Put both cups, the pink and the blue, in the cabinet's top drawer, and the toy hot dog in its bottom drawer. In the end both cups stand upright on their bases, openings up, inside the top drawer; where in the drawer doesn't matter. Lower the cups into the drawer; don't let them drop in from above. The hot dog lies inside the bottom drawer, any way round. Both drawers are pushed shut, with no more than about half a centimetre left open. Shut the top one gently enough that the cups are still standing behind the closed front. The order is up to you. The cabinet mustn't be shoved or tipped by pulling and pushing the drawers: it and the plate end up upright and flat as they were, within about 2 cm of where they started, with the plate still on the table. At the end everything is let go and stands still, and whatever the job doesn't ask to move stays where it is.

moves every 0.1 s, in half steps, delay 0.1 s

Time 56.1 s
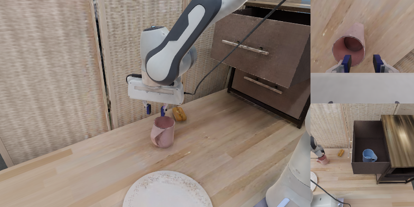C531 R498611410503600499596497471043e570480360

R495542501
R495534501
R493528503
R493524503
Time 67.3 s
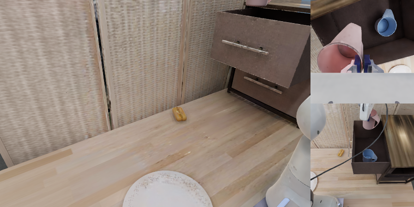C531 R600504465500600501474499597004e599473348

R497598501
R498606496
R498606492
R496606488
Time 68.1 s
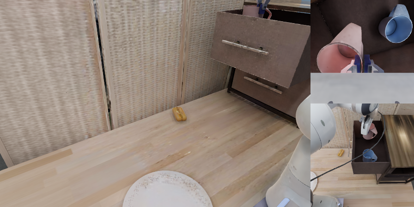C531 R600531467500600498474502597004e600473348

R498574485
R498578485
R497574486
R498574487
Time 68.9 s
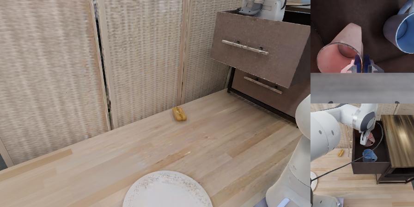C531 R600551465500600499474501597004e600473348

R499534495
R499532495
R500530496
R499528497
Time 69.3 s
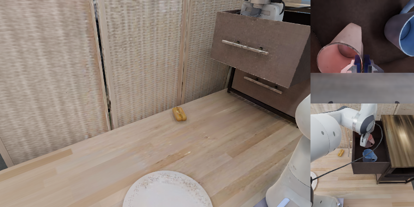C531 R600555465500600499474501597004e600473349

R499526497
R498528496
R498522496
R498518496
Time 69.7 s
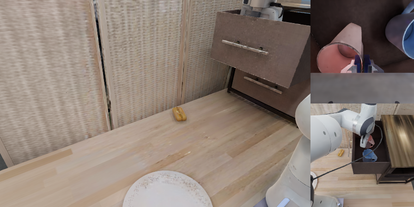C531 R600558465500600499474501597004e599473349

R498512496
R498510496
R498510496
R498510496
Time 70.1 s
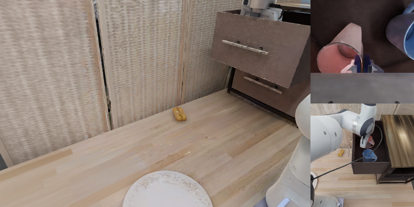C531 R600558465501600499474501597004e599473350

R497508493
R495508492
R495506492
R495506492
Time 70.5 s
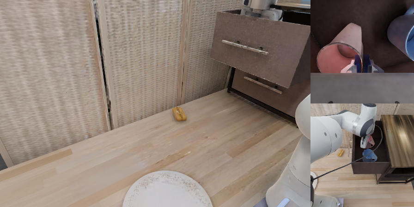C531 R600559466500600501473499596004e599473349

R495506492
R495506492
R495506492
R495506492
R495506492
R495506492
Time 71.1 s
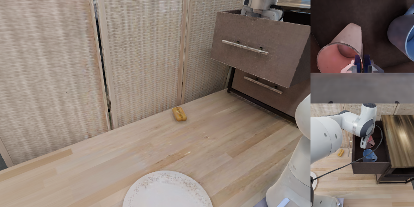C531 R600559466500600502473498596004e600473349

R495506492
R494506494
R494506494
R494506494
R496506495
R496506495497500498532
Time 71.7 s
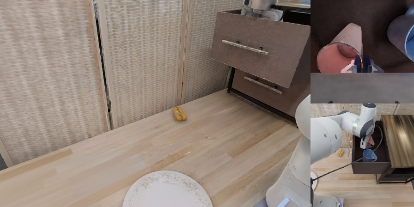C531 R600559465499600502473498596004e600473348

R496506495497500498532
R498500499498500499521
R502488508
R504482512
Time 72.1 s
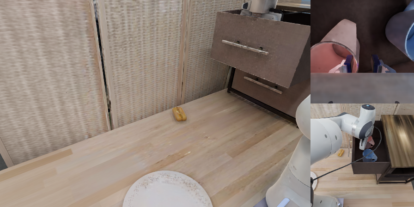C531 R599562463499600499472500596035e600473348

R503480514
R503480514
R503466514
R503450514
R503406514
R504366512
R503338507507506497500
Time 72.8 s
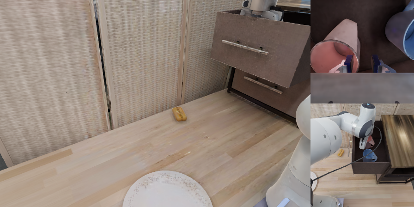C531 R599558463499600500472500596035e600473347

R501326503510510495500
R495338492519518488500
R491352483526526483500
R487370476534534479500
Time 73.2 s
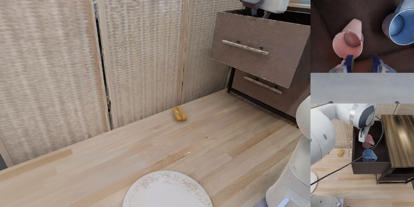C531 R598538464499600507475493597035e603472341

R484380469538538479500
R481402463541540478464
R480418460545540480464
R479442457547540480479
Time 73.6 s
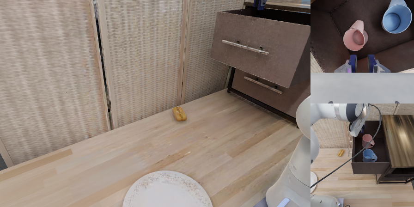C531 R594523460510597522488479597012e607473329

R478460456547540480500
R472478453549540481500
R471490452549540481500
R469496451549542481500
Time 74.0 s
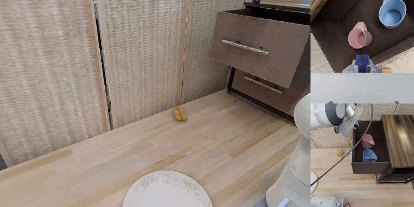C531 R587520454523589539502460592000e608475318

R469498451551542482500
R474500454551542482500
R478500459552540480500
R487502467552540480500
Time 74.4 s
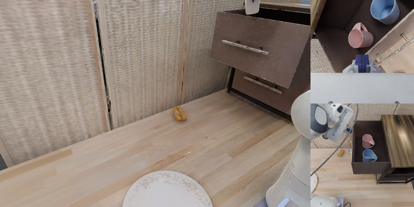C531 R580523446537578550513442580000e605477308

R493504473554540481500
R501508479554540481500
R505512484554538481500
R512516491554538481500
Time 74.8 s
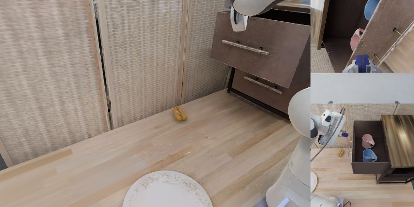C531 R577528441551564557519427566000e600479303

R516518496554540481500
R522516499552538480500
R517514506546534481500
R514508511540530484500
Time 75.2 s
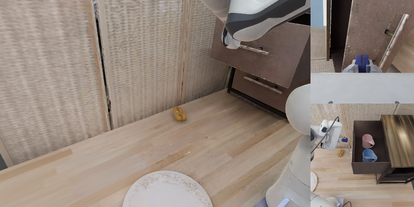C531 R579537438567545559522412542000e592479302

R510500515536526487500
R505494519532522489500
R502490520530518490500
R501488522527514490500
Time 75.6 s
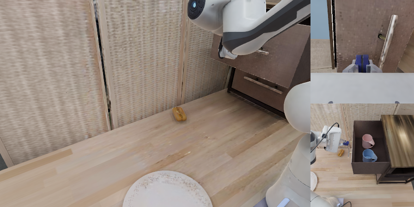C531 R581542436576534556521406529000e587478306

R499486521524512491500
R499484521524512491500
R498484520524512491500
R495480520520510494500
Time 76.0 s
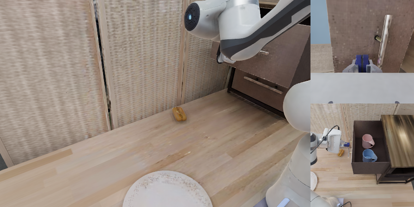C531 R582544436579528554519404521000e585477309

R491476523518506494500
R490472524515504495500
R490468524514504497500
R490468524514504497500
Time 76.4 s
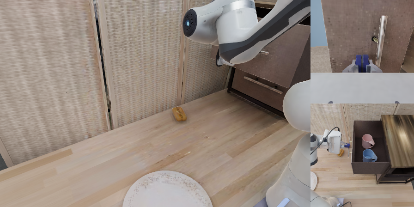C531 R583546436581526553519404519000e584477311

R490466524514504497500
R488466523512504496500
R488466523512502496500
R488466523512502496500
R488466523512502496500
R488466523512502496500
R488466523512502496500
R488466523512502496500
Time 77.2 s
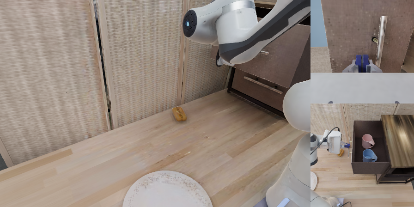C531 R583546436581525553518403518000e584477311

R489472522510502499500
R491484518507502500500
R496494511
R499498506
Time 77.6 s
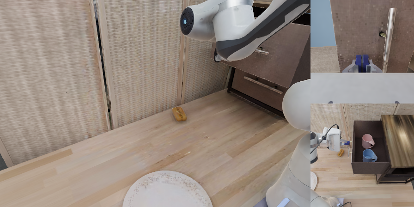C531 R582542438582522553517402513000e583476312

hold
hold
hold
hold
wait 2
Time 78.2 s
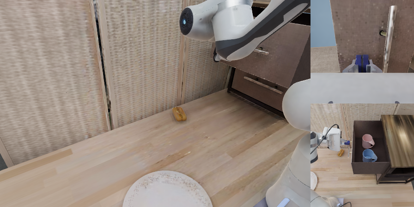C531 R581542439582522553517402513000e583476313

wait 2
R503500502
R509500505
R521500512
R531502519
R545502530
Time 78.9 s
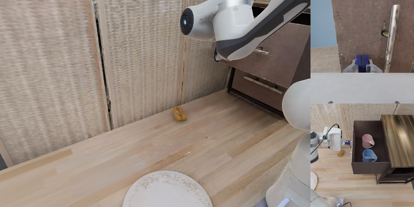C531 R583541440583520553516402512000e582476314

R554506538
R566508545
R575508550497498505500
R586508554497498505500
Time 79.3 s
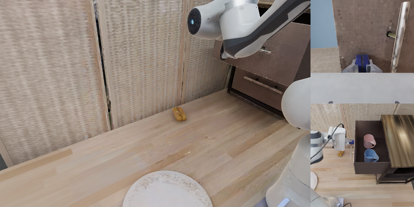C531 R590541444583519553515402511000e582475316

R591508558497498505500
R571508545497500505500
R571510545497500505500
R574510547497500505500
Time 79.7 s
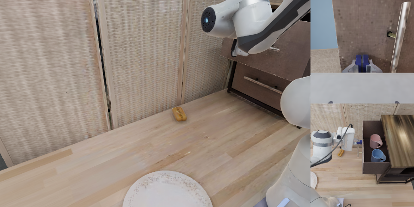C531 R601541451583519553515402512000e583474321

R561510539499498506500
R569510544498498508500
R574510547498498508500
R561510539496498507500
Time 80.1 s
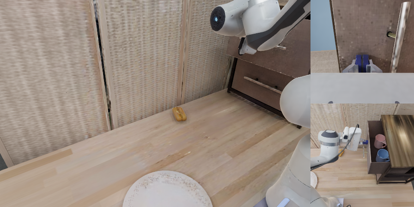C531 R609541457583519553515402511000e584473326

R567510543497500505500
R571510545497500505500
R557510537499498506500
R557510537499498506500
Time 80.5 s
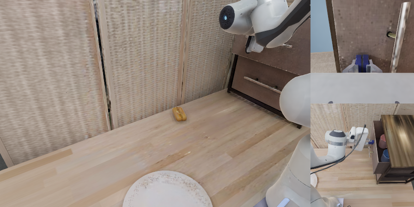C531 R618541462583519552515402512000e586473331

R554510535499498506500
R545510530497498505500
R542510528497498505500
R538510526497498505500
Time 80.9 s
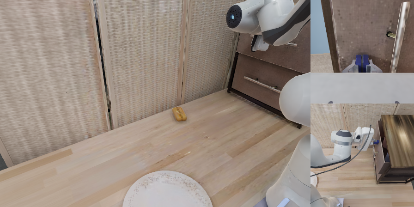C531 R625541467583519552515402511000e588472335

R533510522497498505500
R526510518499498506500
R523510516498496508500
R521508515499496506500
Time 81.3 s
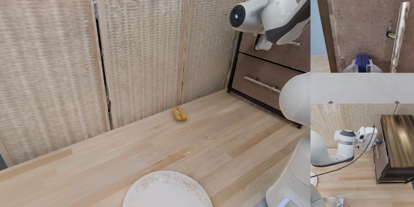C531 R629541469583519552515402512000e589472338

R522508513497496505500
R521508512497498505500
R519508511497498505500
R519508511497498505500
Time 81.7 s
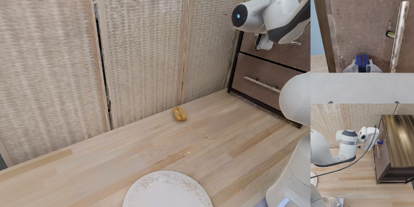C531 R630541470583519552515402512000e590472339

R519508511497498505500
R519508511497498505500
R519508511497498505500
R519508511497498505500
R519508511497498505500
R519508511497498505500
R519508511497498505500
R519508511497498505500
R519508511497498505500
R519508511497498505500
R519508511497498505500
R519508511497498505500
R519508511497498505500
R508508502497498505500
R494508494497498505500
R469508479497498505500
R444510461497498505500
R425510450497498505500
R414520437499498502540
R415530428500500500540
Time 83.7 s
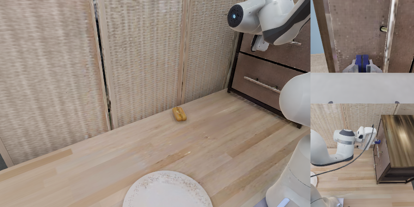C531 R624543469582521553517402512005e589472338

R423540423501500498533
R434558427501500498513
R443570435
R452578440501502498500
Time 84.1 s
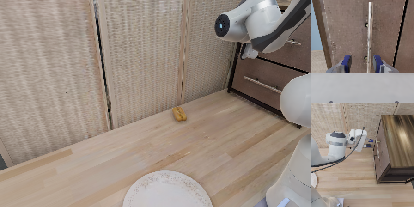C531 R613549462582519554515402512043e587472336

R467590454
R477600468501502498500
R486608477
R490582485
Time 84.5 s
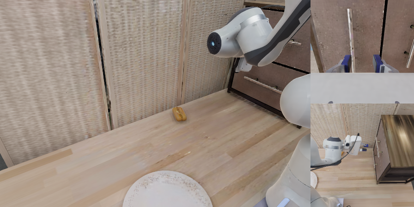C531 R608560457583518554514402510043e586472340

R495582492
R498584496
R500592500500500496500
R498576499
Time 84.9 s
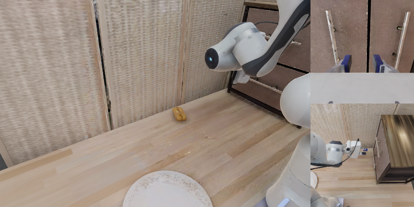C531 R609572456583517553514401510043e588474351

R501580505
R507584511
R514590515501498498500
R514574511
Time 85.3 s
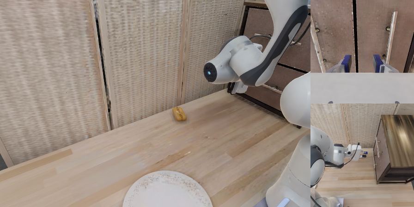C531 R609583457583516554513401509043e591477363

R522578513
R529578518499500497500
R534586521500500496500
R527568517
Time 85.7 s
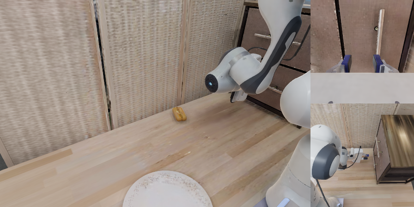C531 R613594459583515554513401508043e594482375

R534564521
R537554524
R541546525499500495500
R532532517
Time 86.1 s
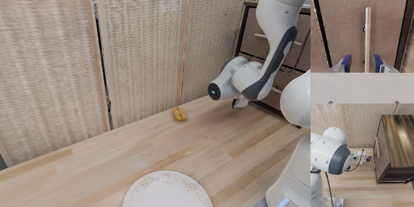C531 R618603463583514554512401507043e596488385

R531522514
R527512514
R528504512
R529502510
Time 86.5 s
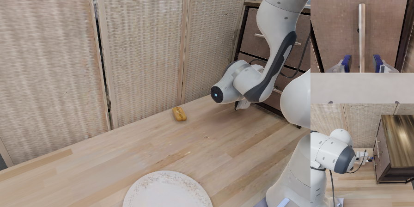C531 R622606466583513554511401507043e598491389

R525502508
R523504505
R520506505
R519506504
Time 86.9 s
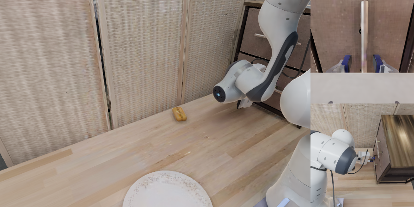C531 R626606468584511554510401506043e599492389

R519508504495498501500
R515508502493498503500
R511508497493498503500
R508506495493500503500
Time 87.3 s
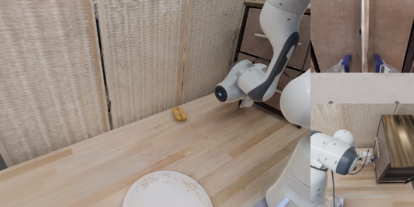C531 R627606470584511554510401505043e600492390

R505506496495498501500
R503506495493498500500
R504506493493498500500
R504506493493498500500
R504506493493498500500
R504506493493498500500
R504504493493498500500
R503504495
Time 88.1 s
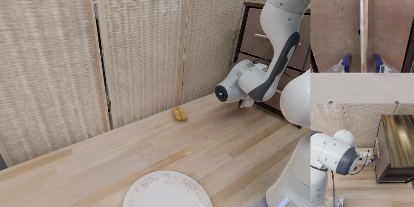C531 R628607470584512553510401506043e600492390

R500500496
R498498496
R496498495
R496496495
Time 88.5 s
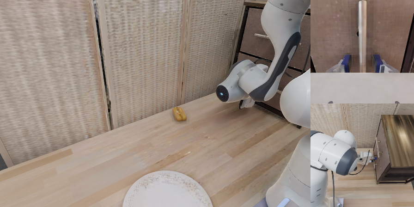C531 R629607470584513553511401507043e600492390

R496496495
R496496495498500499460
R496496495498500499460
R496496495498500499471
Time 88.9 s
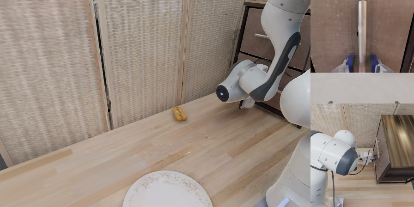C531 R629607470584513553511401507020e600492390

R496496495498500499489
R496496495498500499489
R496496495498500499489
R489496491
R482496487
R462496474
